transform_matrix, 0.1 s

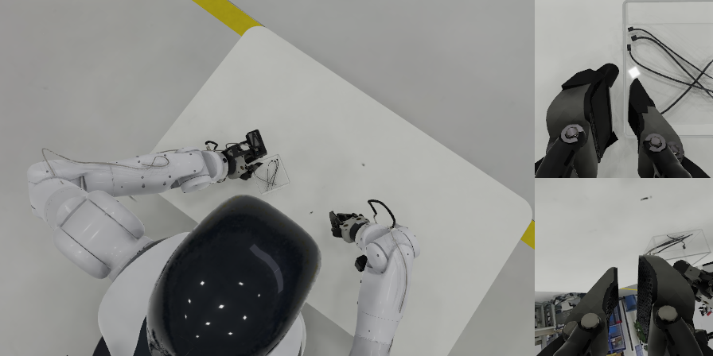R 353 -80 94, 7 54 -84, -89 41 20, 12. L 355 189 43, 59 -36 -72, -51 -86 0, 6. Camera 120 -34 1454, 15 12 -98, 61 -79 0
right matrix: -0.451 -0.890 0.068 0.353 -0.731 0.412 0.543 -0.080 -0.512 0.196 -0.837 0.094; gripper: 0.012
left matrix: 0.619 -0.513 0.595 0.355 -0.368 -0.858 -0.357 0.189 0.694 0.002 -0.720 0.043; gripper: 0.006

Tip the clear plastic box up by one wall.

right matrix: -0.451 -0.890 0.068 0.353 -0.731 0.413 0.543 -0.080 -0.512 0.195 -0.837 0.094; gripper: 0.011
left matrix: 0.620 -0.512 0.594 0.355 -0.367 -0.859 -0.357 0.190 0.693 0.003 -0.721 0.042; gripper: 0.004
